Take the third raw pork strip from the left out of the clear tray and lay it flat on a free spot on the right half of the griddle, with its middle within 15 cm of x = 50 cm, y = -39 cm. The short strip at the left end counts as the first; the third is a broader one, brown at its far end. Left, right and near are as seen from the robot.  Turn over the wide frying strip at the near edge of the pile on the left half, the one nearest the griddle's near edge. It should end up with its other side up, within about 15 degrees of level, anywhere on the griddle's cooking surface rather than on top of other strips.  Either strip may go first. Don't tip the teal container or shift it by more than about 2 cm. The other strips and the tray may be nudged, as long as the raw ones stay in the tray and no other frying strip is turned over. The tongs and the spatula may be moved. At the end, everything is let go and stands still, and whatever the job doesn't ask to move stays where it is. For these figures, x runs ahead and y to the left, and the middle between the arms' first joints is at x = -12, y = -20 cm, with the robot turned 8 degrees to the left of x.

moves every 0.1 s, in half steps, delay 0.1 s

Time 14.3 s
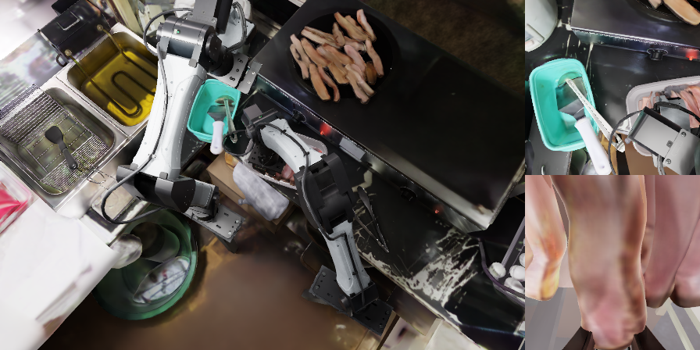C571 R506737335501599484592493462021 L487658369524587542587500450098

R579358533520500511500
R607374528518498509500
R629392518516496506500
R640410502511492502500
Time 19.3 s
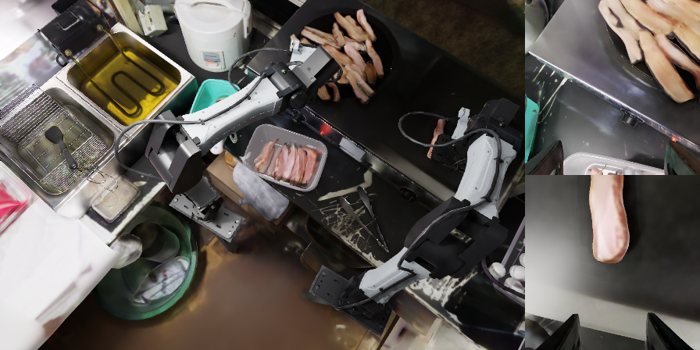C571 R620704333511597521593498463041 L523682377508575566599504484062

R469448473520498498500 L568544538531450496494
R477464484514498500500 L575530541535452490491
R482472488510498500500 L578528539536452489494
R487474492508498502500 L572528533535456490500
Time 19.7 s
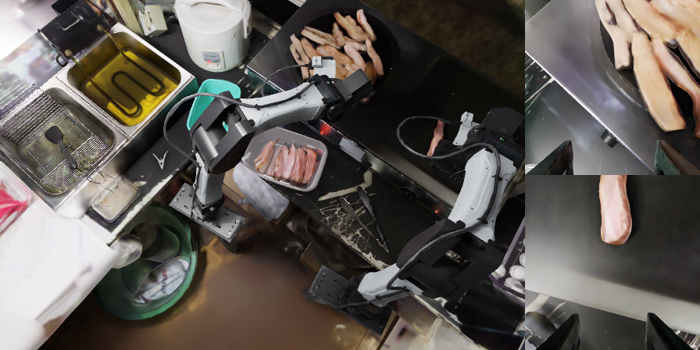C571 R617698329513595529593499463041 L538696382489568573599507509049

R487474492507498500500 L566528532533458492500
R487474492509498499500 L555520527530464491500
R487474492509498499500 L550512526529470489500
R489476495507498500500 L536504521525478490500
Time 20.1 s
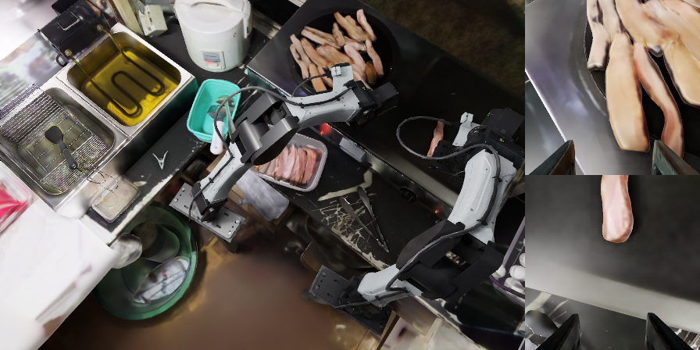C571 R616697328512595530593499464041 L550704386475560576596505527048

R494484499 L527498518523482491500
R496498498 L514494513517488496500
L508492509513494498500
L503492505512496499500
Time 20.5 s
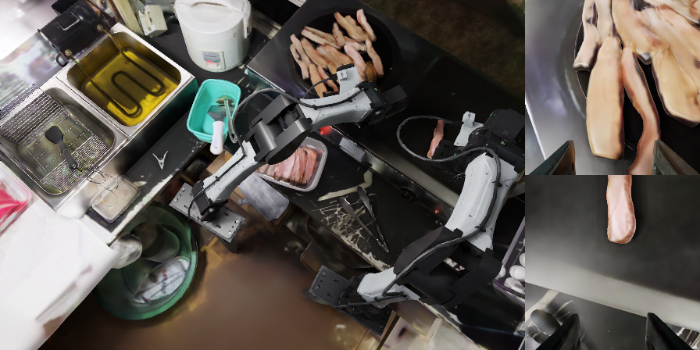C571 R615695328512594533593500464041 L553706387471556578594500535048

L503492505508498502500
L502494503507498503500
L505494504507500503500
L504496502507500503500
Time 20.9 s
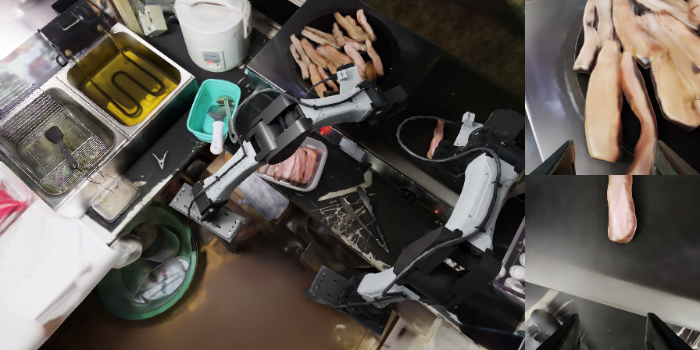C571 R615695328512594533593501464041 L554705388471555578593498536048

hold
hold
hold
hold
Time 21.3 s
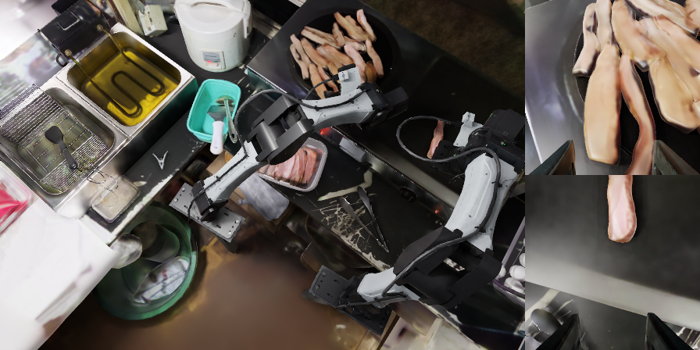C571 R615695328512594533593501464041 L554705388470552580593498536048

hold
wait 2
L493512505
L487522509
L471542515498502501500
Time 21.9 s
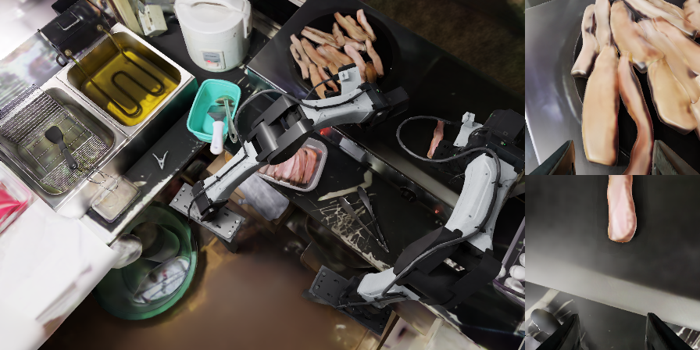C571 R615695328512594533593501464041 L554705388470552580593497536048

L456554518496504505500
L453538523494504509500
L461514527495504506500
L460518530492502506500
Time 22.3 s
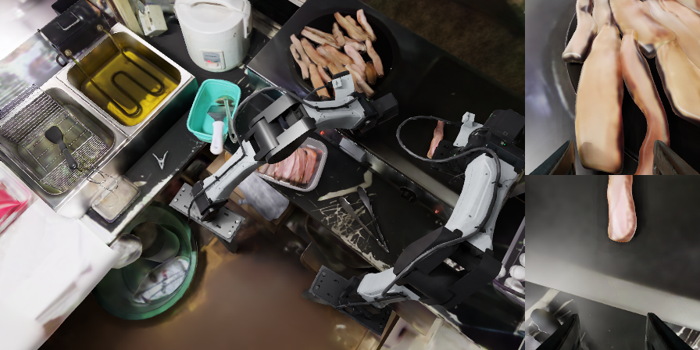C571 R615695328512594533593501464041 L553714390473551582594494535048

L462524526490502507500
L461528525490502510500
L459532526487502509500
L458532527485502510500
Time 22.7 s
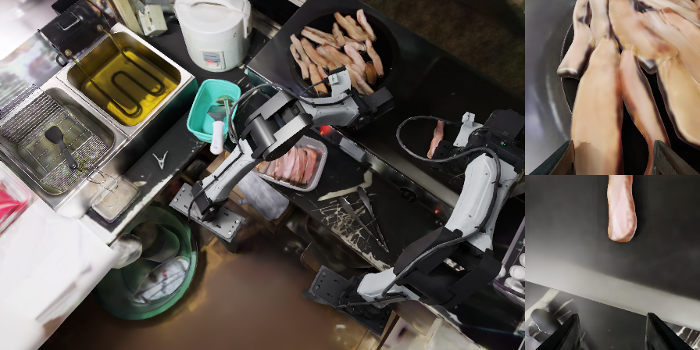C571 R615695328512594533593501464041 L551714395474549583594492534048

L456534528485502510500
L457536525484502511500
L458538520484502511500
L462538512482502510500
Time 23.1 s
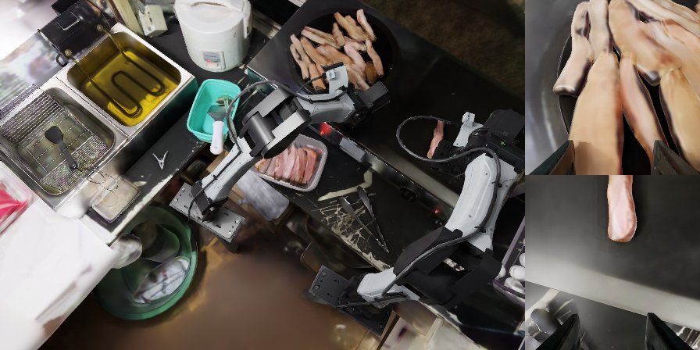C571 R615695328512594533593501464041 L550714398474548584594491534048

L467538506482502510500
L468538503481502508500
L468538503483502507500
L468536503483502507500
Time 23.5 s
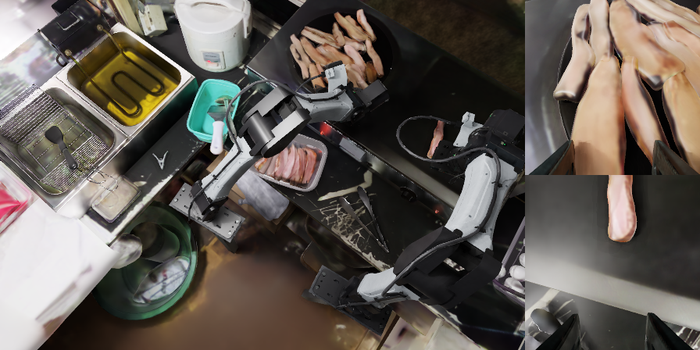C571 R615695328512594533593501464041 L549714399473547584594492534048

L468536503481502508500
L468536503481502508500
L468536503483502507500
L480508499483502507500
L494480495481502508500
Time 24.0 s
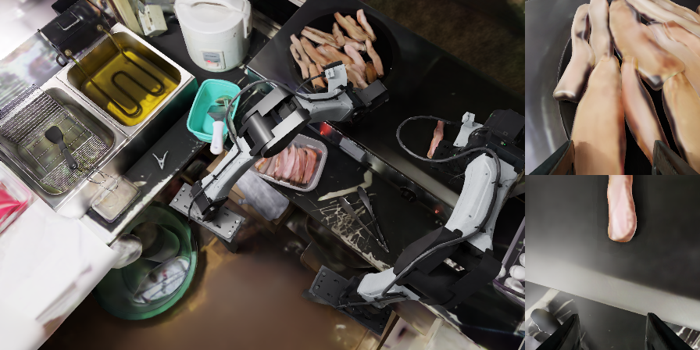C571 R615695328512594533593501464041 L549714399474547584594492534048

L495476489483502504500
L504478488493500493500
L497496485495500493500
L495498489497500492500
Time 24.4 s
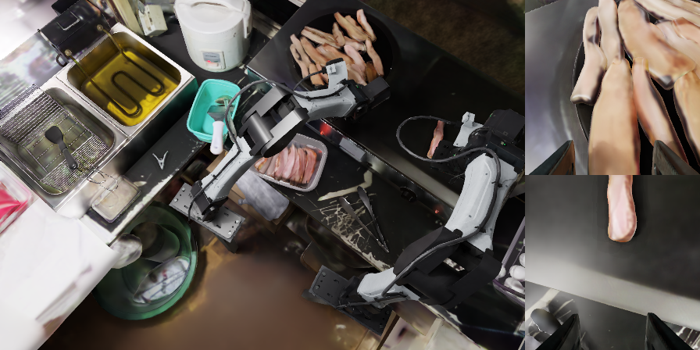C571 R615695328512594533593501464041 L547711398470551581594501534048

L494502492497500492500
L494508495497502495500
L493506497497502495500
L492504498
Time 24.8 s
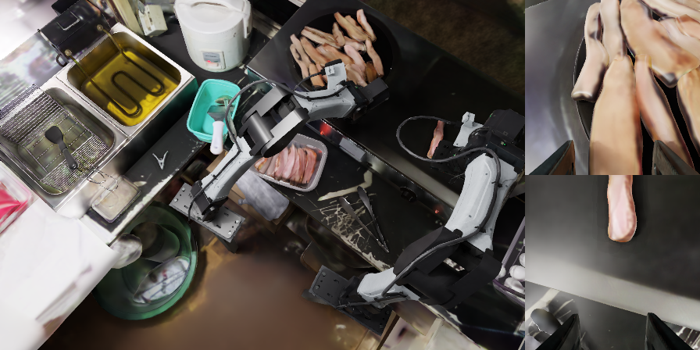C571 R615695328512594533593501464041 L547712398470551581594500535048

L493502497
L493500497
L495500496
L494500495
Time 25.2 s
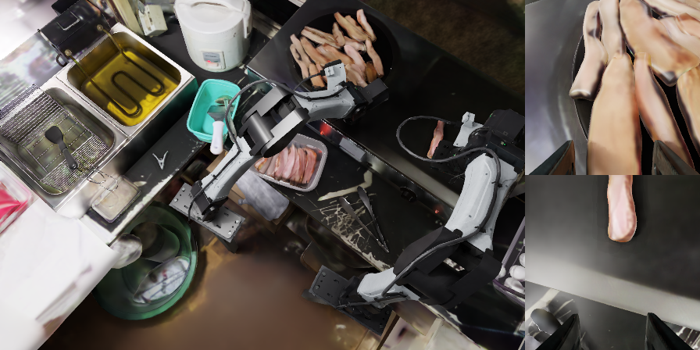C571 R615695328512594533593501464041 L547713398470551581594499535048

L494500495
L494500495
L497494495
L498492497
L499492498
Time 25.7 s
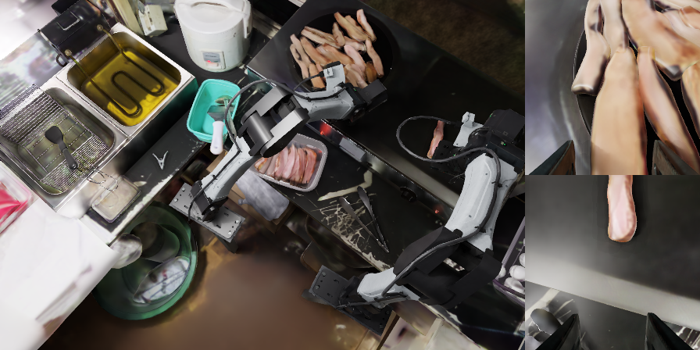C571 R615695328512594533593501464041 L547714397471552580594499535048

L498490501
L499490503
L498492504
L498496504
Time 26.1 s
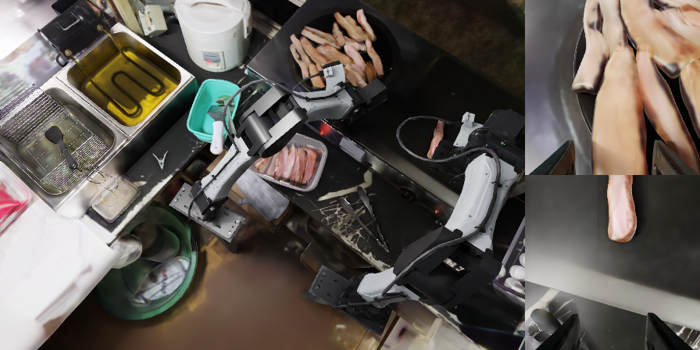C571 R615695328512594533593501464041 L547714397472554580594499533048

L498498504
L497498502
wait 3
L498508501
L501518502502496499500
L498524501
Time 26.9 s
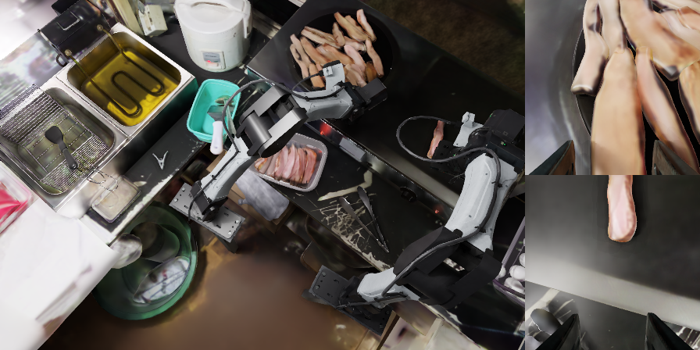C571 R615695328512594533593501464041 L547714397472553580594498534048

L498530501
L498534504
L492538506
L488538511
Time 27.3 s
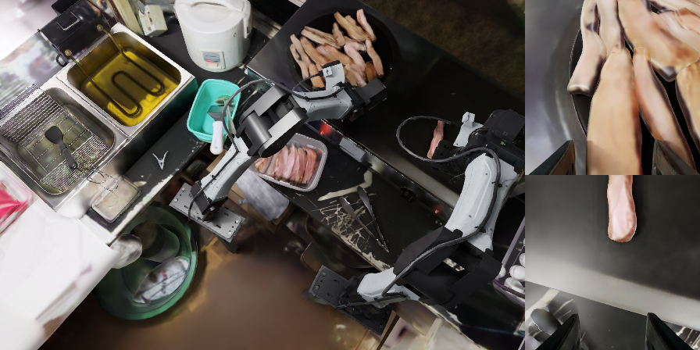C571 R615695328512594533593501464041 L547714398473553581594496534048

L486536515497498507500
L487534514496498508500
L490534510497500509500
L495532503496502508500
